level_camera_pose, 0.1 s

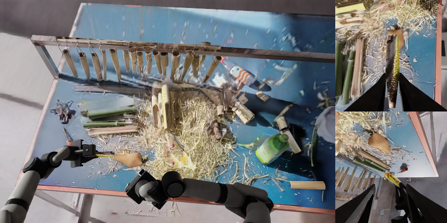R -122 1018 281, -40 75 53, -65 18 -74, 50. L -298 1062 396, 63 74 23, 7 25 -97, 21. Camera 1220, 0 87 49, 100 0 0
R469755320460575553435518426050 L426766349563574523507525403021

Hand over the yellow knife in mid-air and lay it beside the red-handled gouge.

R470755321462575554434519428050 L419767352561571535525525406000
